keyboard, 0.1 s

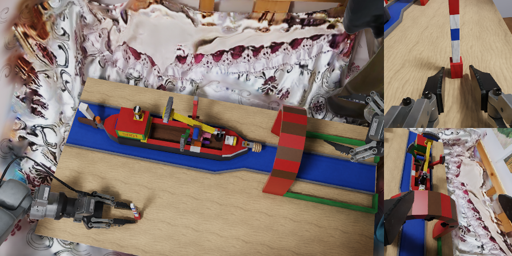R 281 820 380, -72 50 48, 28 -43 86, 91. L -151 1143 258, 93 35 -5, -5 0 -100, 28. Camera 1290, 0 92 40, 100 0 0

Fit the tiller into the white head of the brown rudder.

L> d2 f1 x1
